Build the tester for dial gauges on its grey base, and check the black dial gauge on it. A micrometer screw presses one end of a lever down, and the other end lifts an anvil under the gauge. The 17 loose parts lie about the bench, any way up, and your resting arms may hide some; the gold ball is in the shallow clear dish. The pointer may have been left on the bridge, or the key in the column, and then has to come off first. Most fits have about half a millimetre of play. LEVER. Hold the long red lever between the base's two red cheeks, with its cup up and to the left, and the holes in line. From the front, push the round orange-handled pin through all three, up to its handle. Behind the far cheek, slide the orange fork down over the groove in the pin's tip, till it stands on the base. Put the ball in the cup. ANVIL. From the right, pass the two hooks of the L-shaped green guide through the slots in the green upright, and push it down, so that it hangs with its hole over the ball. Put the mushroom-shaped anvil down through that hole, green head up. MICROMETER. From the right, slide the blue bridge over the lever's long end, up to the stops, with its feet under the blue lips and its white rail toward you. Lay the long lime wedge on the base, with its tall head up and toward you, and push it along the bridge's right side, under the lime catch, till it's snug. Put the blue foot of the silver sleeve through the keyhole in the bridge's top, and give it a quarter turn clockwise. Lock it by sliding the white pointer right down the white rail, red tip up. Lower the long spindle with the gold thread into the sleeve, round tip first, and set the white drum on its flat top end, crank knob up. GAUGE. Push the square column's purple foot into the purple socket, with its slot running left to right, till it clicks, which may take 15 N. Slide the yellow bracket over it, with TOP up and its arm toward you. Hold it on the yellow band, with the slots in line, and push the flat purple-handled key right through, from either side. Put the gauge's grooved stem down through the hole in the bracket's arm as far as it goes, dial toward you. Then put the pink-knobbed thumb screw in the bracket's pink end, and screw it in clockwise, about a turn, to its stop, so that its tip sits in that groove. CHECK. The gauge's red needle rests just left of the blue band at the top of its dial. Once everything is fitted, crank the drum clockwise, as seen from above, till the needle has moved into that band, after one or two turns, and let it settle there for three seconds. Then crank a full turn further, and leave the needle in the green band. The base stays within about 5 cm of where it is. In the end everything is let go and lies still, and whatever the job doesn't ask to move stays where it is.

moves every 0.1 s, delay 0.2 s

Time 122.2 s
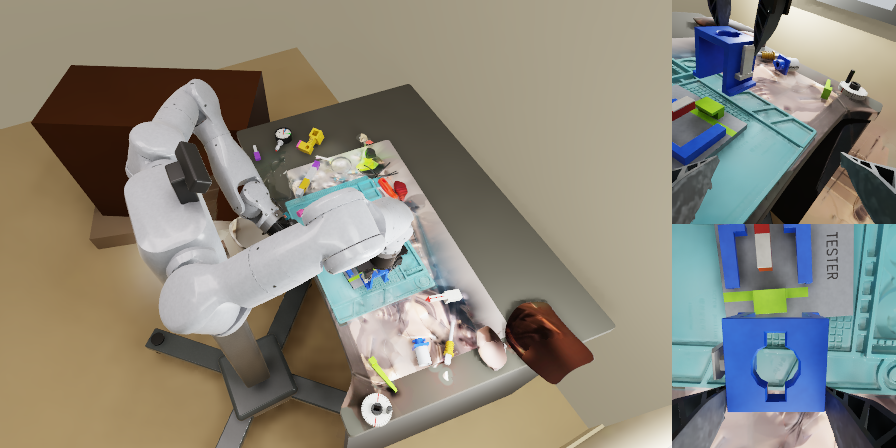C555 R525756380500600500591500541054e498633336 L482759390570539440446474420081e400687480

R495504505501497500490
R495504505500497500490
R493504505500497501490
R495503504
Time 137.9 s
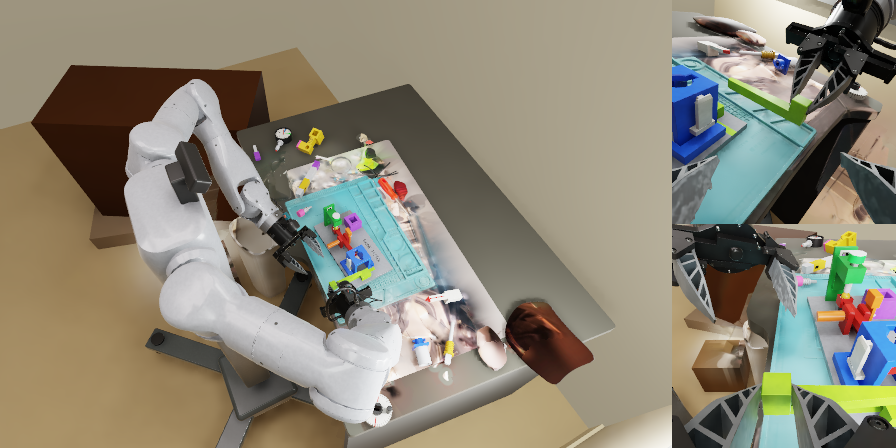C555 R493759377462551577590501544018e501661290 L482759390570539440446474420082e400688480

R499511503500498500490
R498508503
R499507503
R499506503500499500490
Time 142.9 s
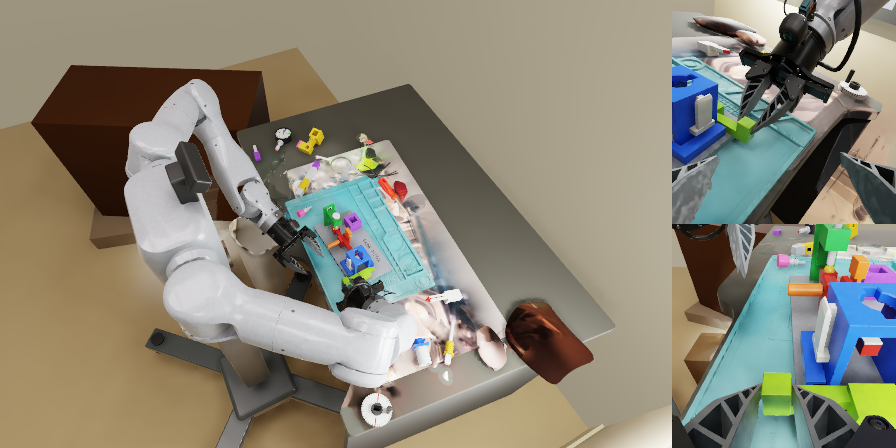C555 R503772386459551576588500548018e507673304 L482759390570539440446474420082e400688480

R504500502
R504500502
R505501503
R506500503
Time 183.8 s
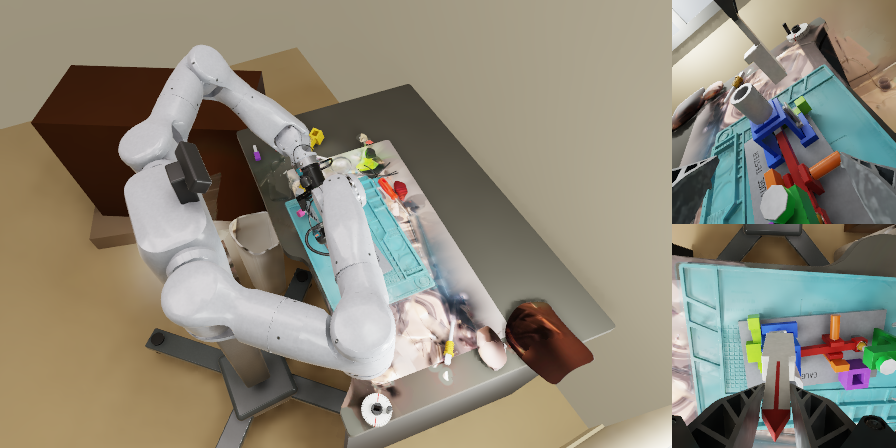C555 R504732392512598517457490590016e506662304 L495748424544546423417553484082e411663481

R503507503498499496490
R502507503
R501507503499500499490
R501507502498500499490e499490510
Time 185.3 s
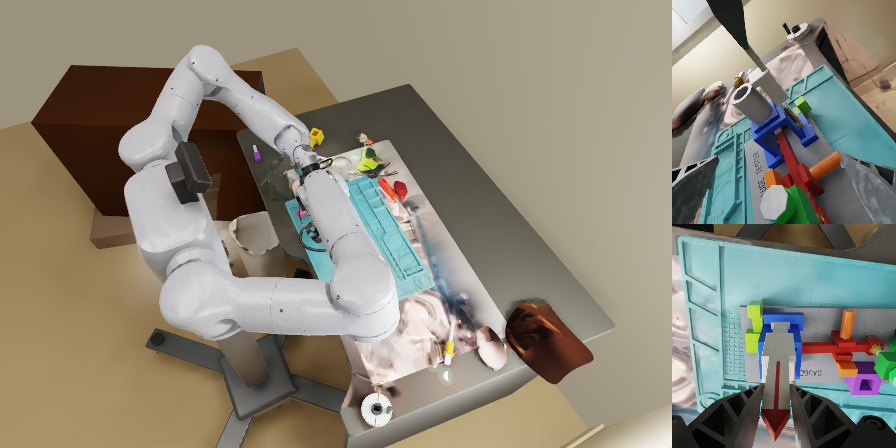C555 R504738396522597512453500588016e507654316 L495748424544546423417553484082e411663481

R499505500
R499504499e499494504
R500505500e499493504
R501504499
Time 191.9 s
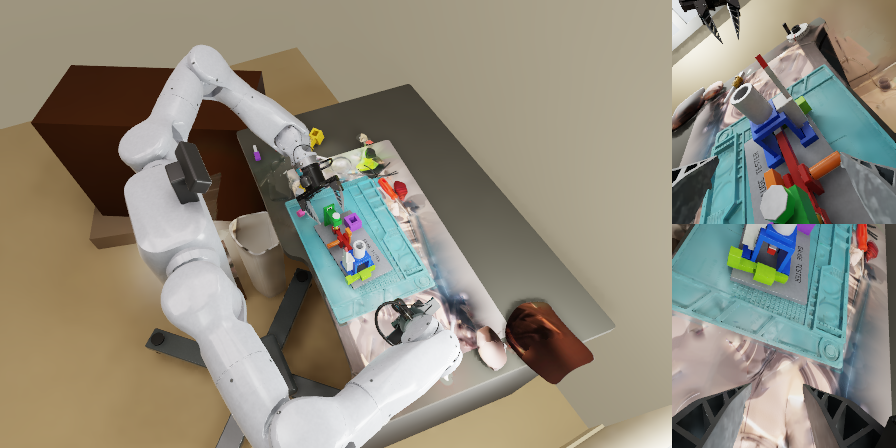C555 R540745349500577563578461548033e482669267 L495748424544546423417553484082e411663481

R517515477506516509500
R517514478507516509500
R517516477507516510500
R517517477506516510500
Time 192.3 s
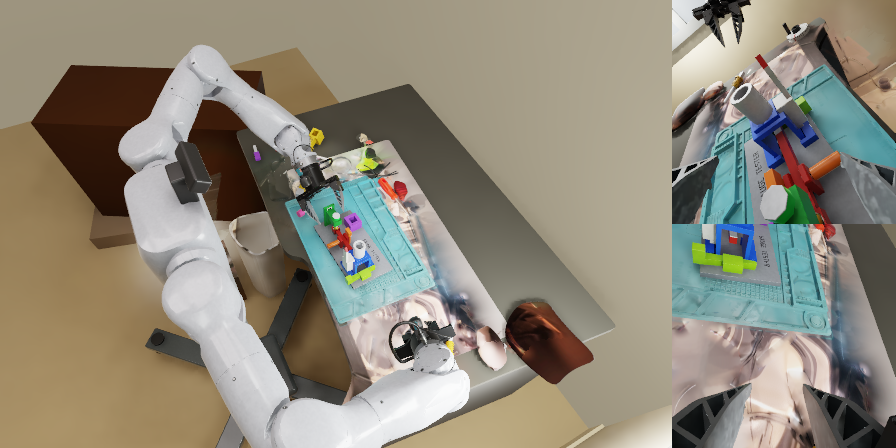C555 R548749341506570571591468525033e481670267 L495748424544546423417553484082e411663481

R517518478506515509500
R516517479506515509500
R516520478506515510500
R516520478506515510500
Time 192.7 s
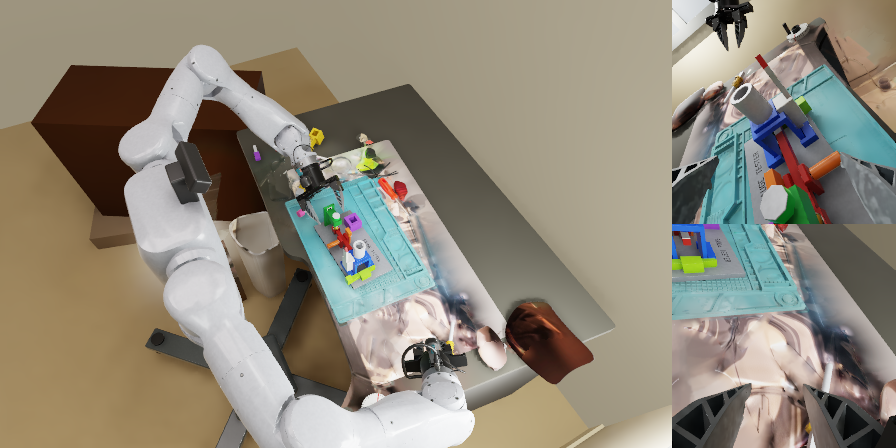C555 R555754333514563576598479500033e483672268 L495748424544546423417553484082e411663481

R514522479505513509500
R511521483504510507500
R509519486502508506500
R505514491501505504500
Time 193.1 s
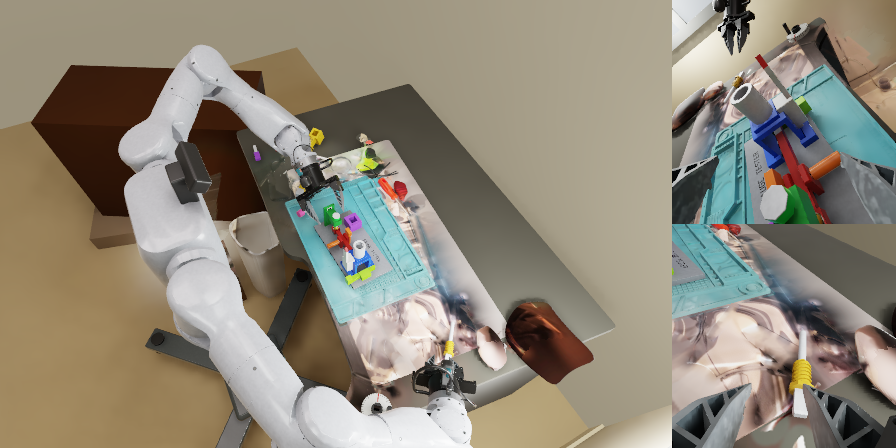C555 R562760325522557579597492478033e487675272 L495748424544546423417553484082e411663481

R504512495501503502500
R504511499
R504511500
R503509501500500501500
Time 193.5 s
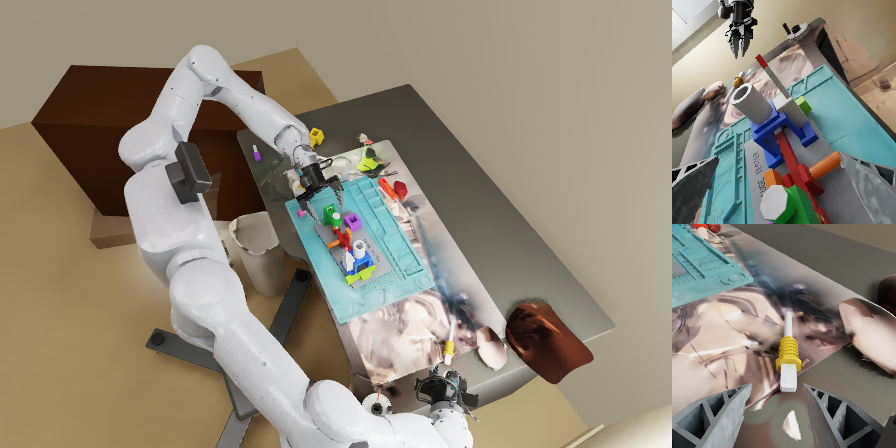C555 R565765321526556579596498471033e489679275 L495748424544546423417553484082e411663481

R503507500
R502506500500501500500
R503506501
R502505501501501501500
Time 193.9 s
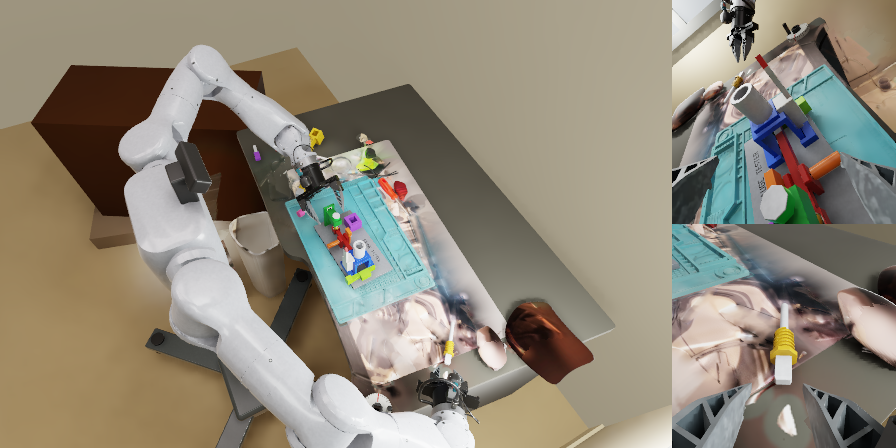C555 R566768321525557578595499470033e491682278 L495748424544546423417553484082e411663481

R502505501
R501504500
hold
hold
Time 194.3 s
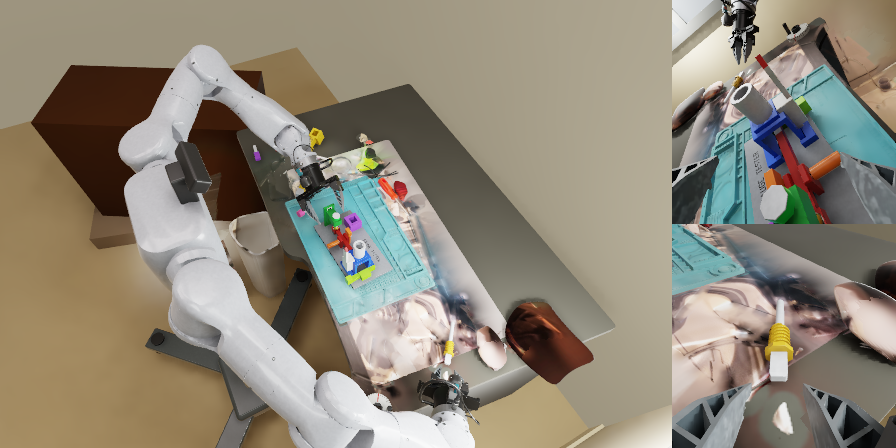C555 R567770321526556579595500469033e492684279 L495748424544546423417553484082e411663481

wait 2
R503504508
R506509515
R506513521
R505515521
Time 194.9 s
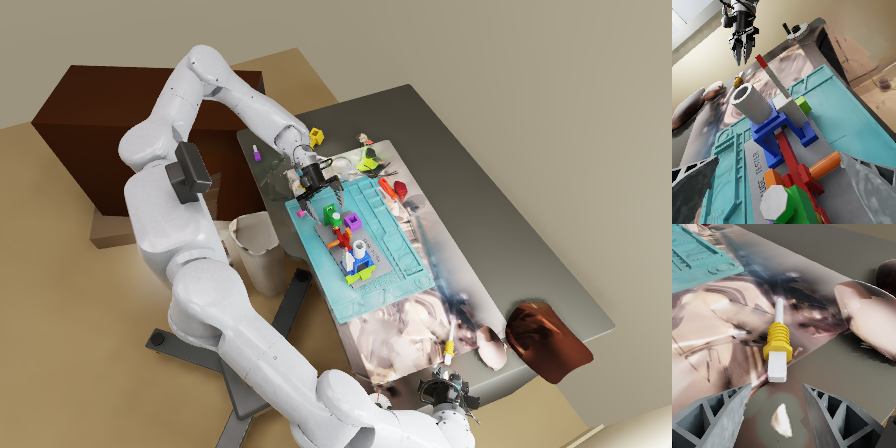C555 R568771323526556579595499469033e493685281 L495748424544546423417553484082e411663481

R503512516
R502509511
R502504505500500499466
R501502501500500499466
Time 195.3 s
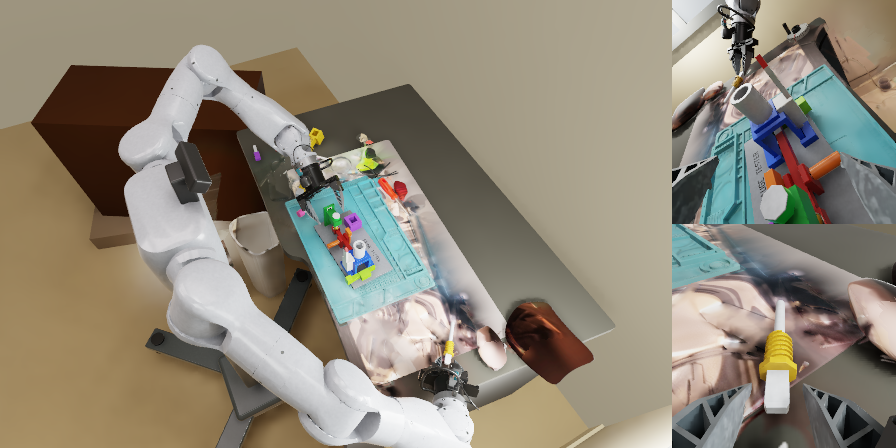C555 R570775330526556579595499469033e495689286 L495748424544546423417553484082e411663481

R500500500500500500480
R500500500500500500486
R500500500500500500486
R500500500500500500486
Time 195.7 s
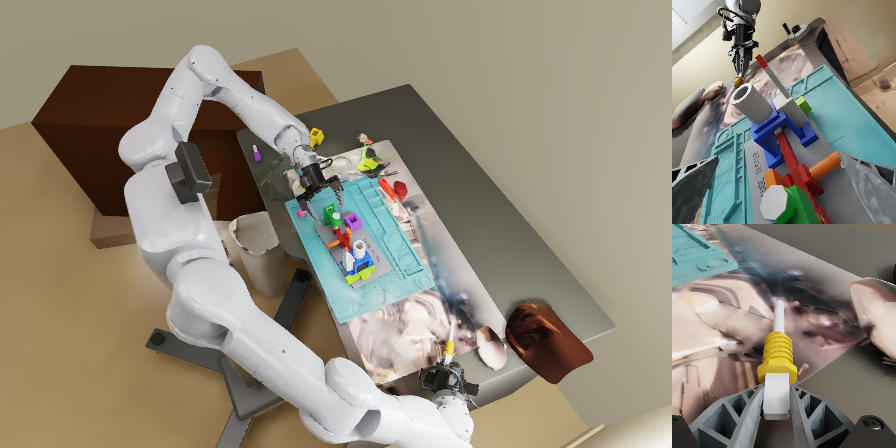C555 R570776331526556579595499469015e496689286 L495748424544546423417553484082e411663481

R500498500
R500496500
R500489500
R501482499
R502478499
R503477498
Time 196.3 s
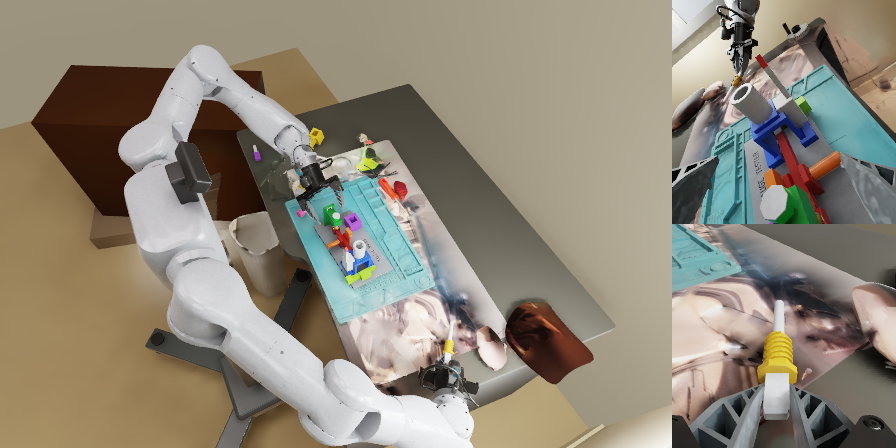C555 R569774331525556579595499470015e495687285 L495748424544546423417553484082e411663481

R502485499
R502493499
hold
hold
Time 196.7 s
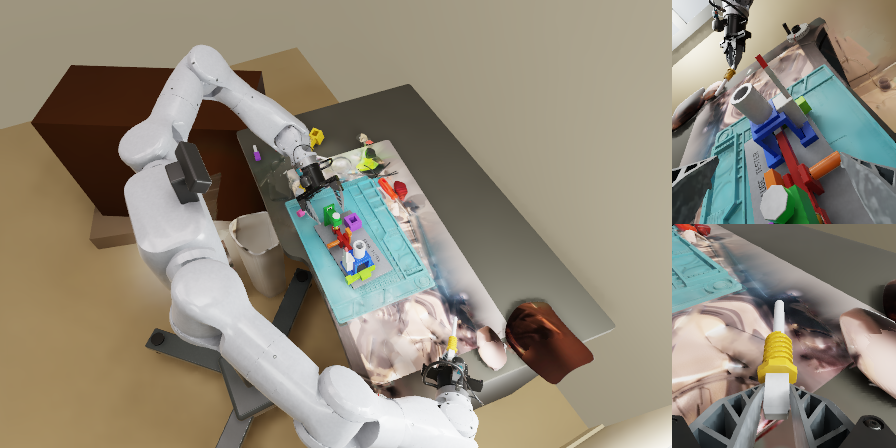C555 R570767331526555579595499470015e494682281 L495748424544546423417553484082e411663481

hold
R495492505498499500490 L509497502499500502500
R491485511497498499490 L517494504497499503500
R487475519494495496490 L527491507496499504500
R485473521490492495490 L531490508495500506500
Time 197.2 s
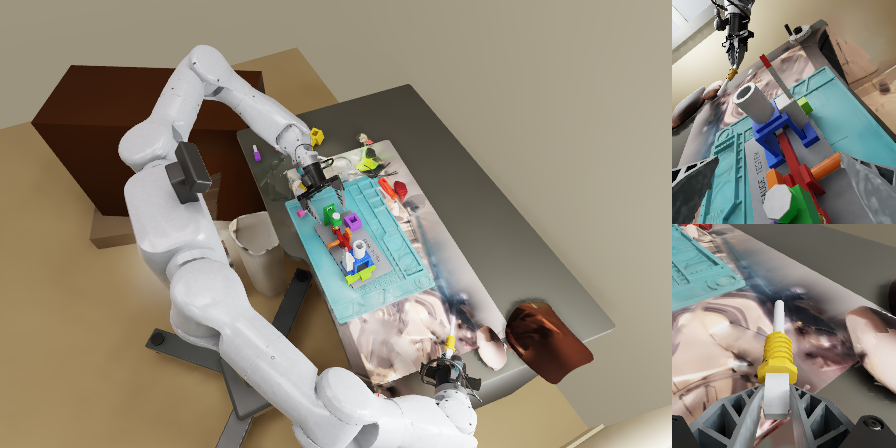C555 R568767332525558578596498471015e493680279 L497747425544545422416551482082e413663481

R490475518494494496490 L523495505497500504500e517509495
R492478516494495496490 L523495505497500504500e515513496
R488483515491494496490 L528492507494499507500
R489480519493493495490 L531491508494499506500
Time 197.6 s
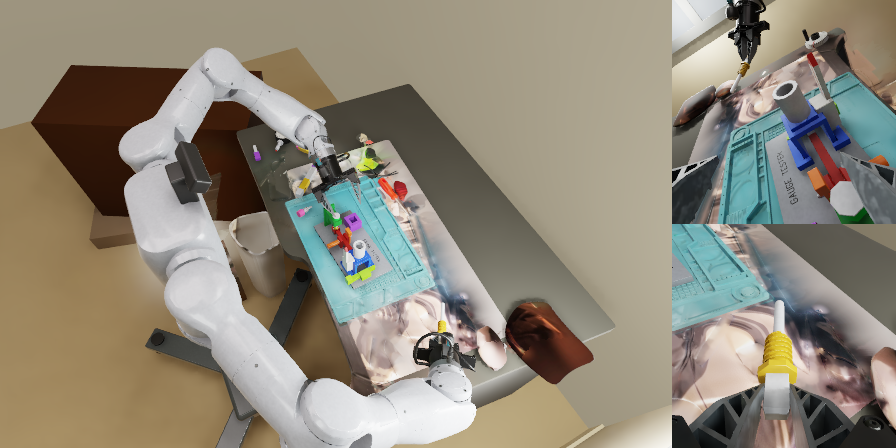C555 R563759339521566572598491480015e489673273 L508743427541543420413544479082e422664478

R489480519492493495490 L530492506495499506500
R487479520490492495490 L532492507494499507500
R489480519492493495490 L528493505495499505500e521521487
R487479521491492495490 L525495505497499504500e519522487
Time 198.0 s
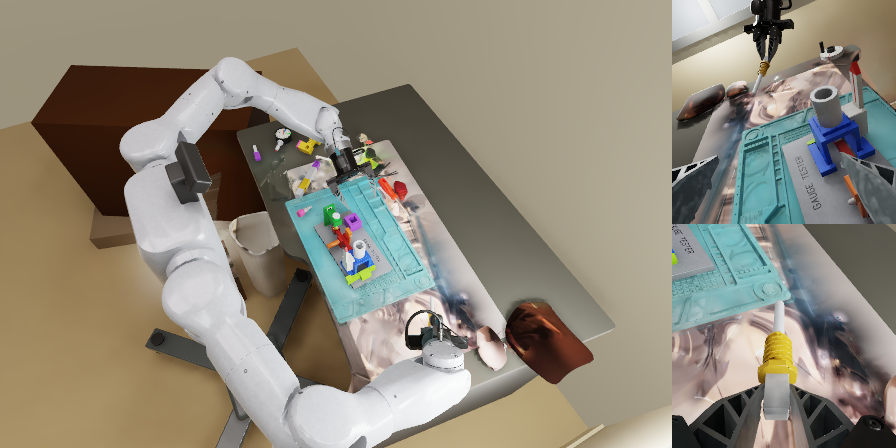C555 R557754344518575563598484491015e486669271 L519738431538540417409533474082e430668474

R483479523488490495490 L524495505496499505500
R489482519493493496490 L517496502497500502500
R489482520493493496490 L507501499
R485483520488491495490 L500503499
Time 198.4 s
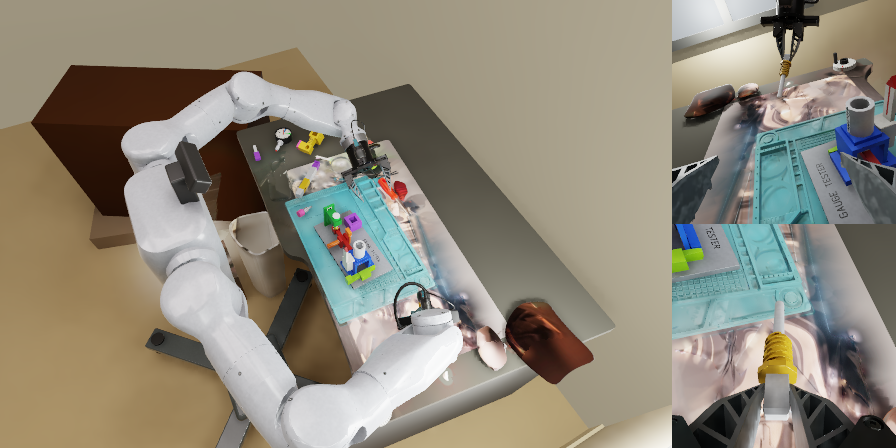C555 R552747352516583553597478505015e486666271 L529735433536538415408525472082e438675469

R480477529486487494490
R480477530486488493490 L500501498
R480477529486488493490 L500501498
R479478529486487494490
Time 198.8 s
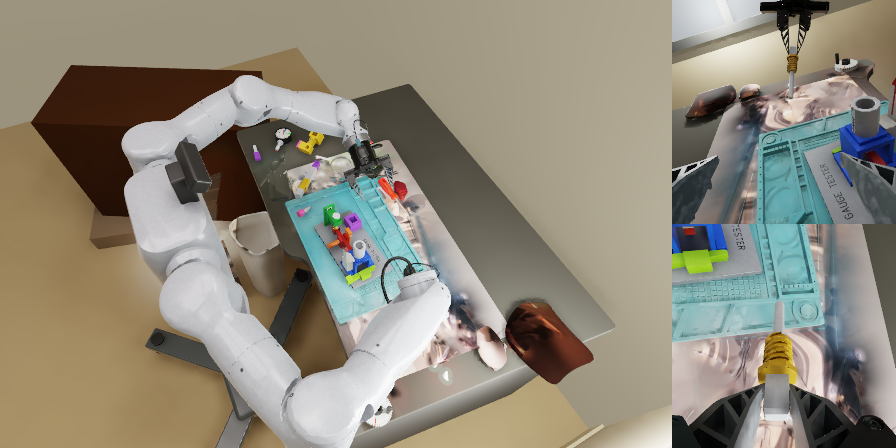C555 R546741359516591539594474521015e490663275 L530735433536538415407525472082e440676468

R481479529486488494490
R480480528486488493490
R480481528485487493490
R480481528485487494490
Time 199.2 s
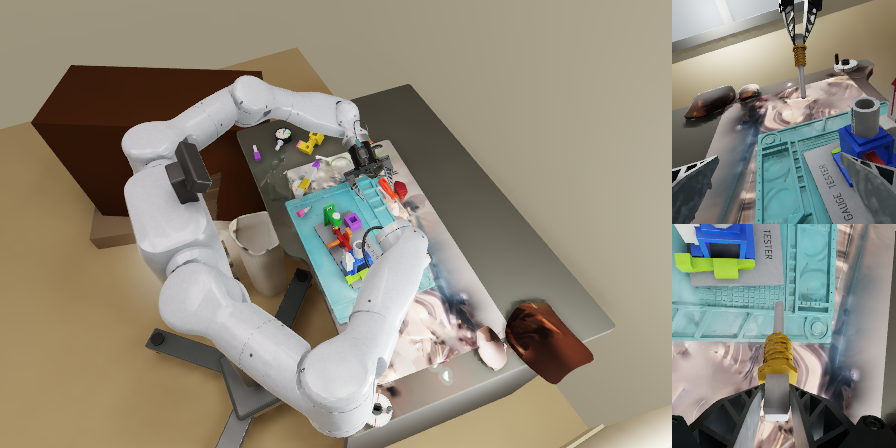C555 R538734368519596522588474540015e496655285 L530735433536538415407525472082e440676468

R480482528485488494490
R481483526485488493490
R481484526484488493490
R481484526484488493490
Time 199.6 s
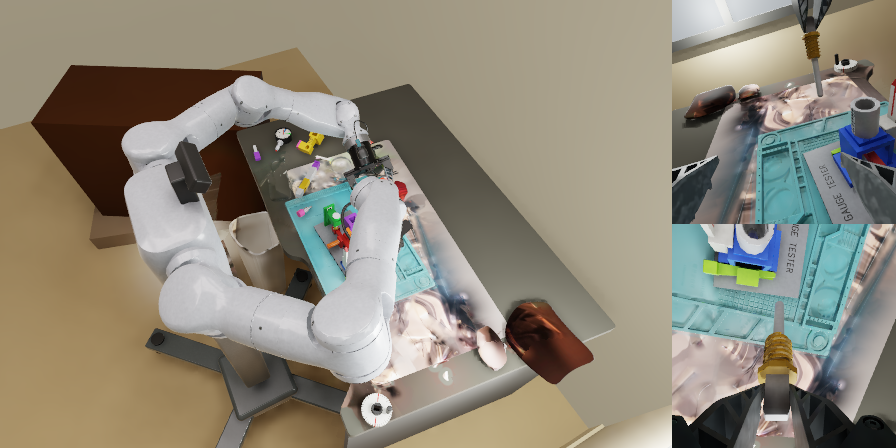C555 R530727378524597505578478559015e501644302 L530735433536538415407525472082e440676468

R481485527485488493490
R482486526485489493490e482468558
R489491517491493496490e484475539
R492491515492493495490
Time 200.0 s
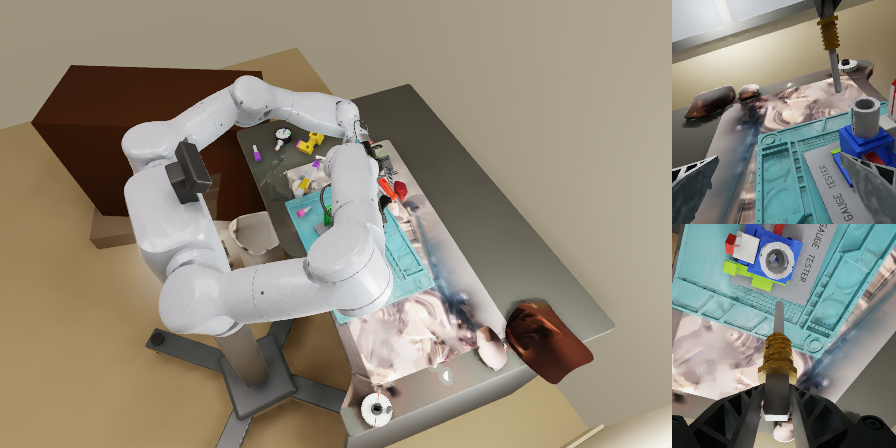C555 R522721388531594488566487574015e500634322 L530735433536538415407525472082e440676468

R492492514491494496490
R489493516491493496490
R493494512494495497490e482486526
R493499509496497498490e483488521
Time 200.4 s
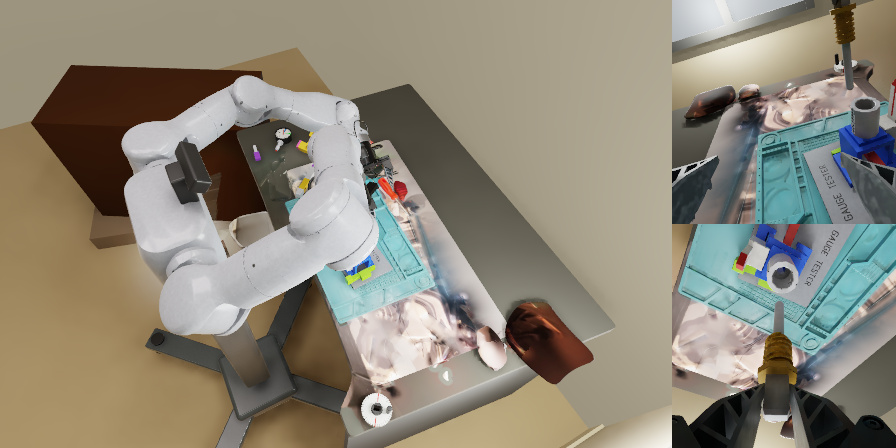C555 R518718394537590480559494581015e494627336 L530735433536538415407525472082e440676468

R497500508497498497490
R496502507497498498490
R496502506
R496502504498499499490e490495511
